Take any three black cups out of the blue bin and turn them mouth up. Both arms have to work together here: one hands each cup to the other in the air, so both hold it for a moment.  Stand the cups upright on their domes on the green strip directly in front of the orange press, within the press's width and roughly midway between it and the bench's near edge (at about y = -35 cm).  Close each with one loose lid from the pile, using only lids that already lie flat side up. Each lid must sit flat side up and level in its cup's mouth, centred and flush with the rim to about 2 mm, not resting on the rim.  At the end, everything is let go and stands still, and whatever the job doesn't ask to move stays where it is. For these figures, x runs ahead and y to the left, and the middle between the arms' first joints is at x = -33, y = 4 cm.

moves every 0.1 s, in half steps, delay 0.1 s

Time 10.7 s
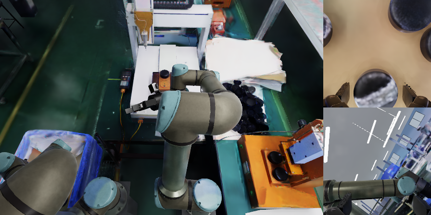C557 R462664349418473450453581533088 L356747296500600500400500502070

L500498500500500500460
L500498500500500500460
L500496500500500500460
L500486500
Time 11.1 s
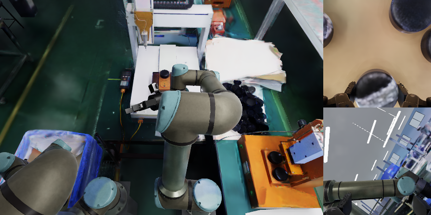C557 R462664349418473450453581533088 L356747295500600500400500502062

L499478501
L499472501
L499472501
L500472500
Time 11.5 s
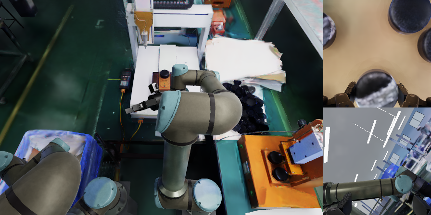C557 R462664349418473450453581533088 L356744295500600500400500502062

L499472501
L500472500
L499470501
L500480500
